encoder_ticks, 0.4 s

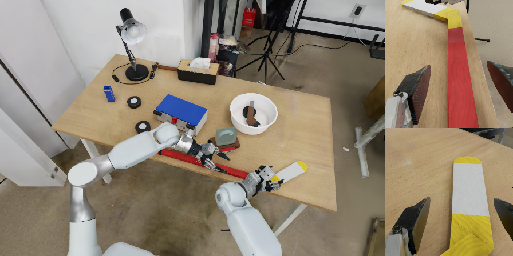R joints -78 -49 61 111 158 7 75, 556 -406 54, 69 -61 -40, -66 -75 1, 68. L joints 123 70 -101 -67 -101 20 52, 537 -194 51, -2 -92 -40, -100 3 0, 58. Camera 30 -184 952, 58 17 -79, 28 -96 0
1162,1491,2742,3316,3845,2124,2904,68,3442,2850,894,1283,904,2274,2635,58

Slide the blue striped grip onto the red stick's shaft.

1201,1551,2776,3357,3821,2047,2864,68,3406,2776,895,1229,894,2300,2607,70
